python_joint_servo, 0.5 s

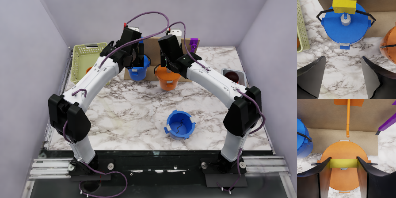R joints 36 108 99 -28 33 19, 458 -68 235, 85 -5 -52, -2 -100 6, 44. L joints -29 103 100 -40 -18 -17, 438 114 249, 76 -5 -65, -7 -100 -1, 66. Camera -109 44 852, 49 -1 -87, -1 -100 0
right.servo_j([0.632, 1.886, 1.726, -0.495, 0.579, 0.326])
right.gripper.move(0.044)
left.servo_j([-0.511, 1.794, 1.745, -0.704, -0.319, -0.297])
left.gripper.move(0.066)

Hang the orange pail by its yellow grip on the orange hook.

right.servo_j([0.593, 1.920, 1.774, -0.431, 0.568, 0.315])
right.gripper.move(0.000)
